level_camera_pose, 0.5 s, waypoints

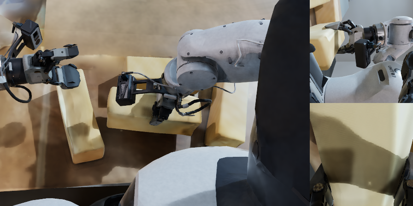R 144 727 309, -17 99 -3, 4 4 100, 80. L -51 623 360, 97 0 25, 0 -100 0, 103. Camera 847, 18 90 40, 98 -20 0
R536682327483599497504504600080 L487656340597500525500400500103

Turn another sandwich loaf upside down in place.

R534660330478593469513534593040
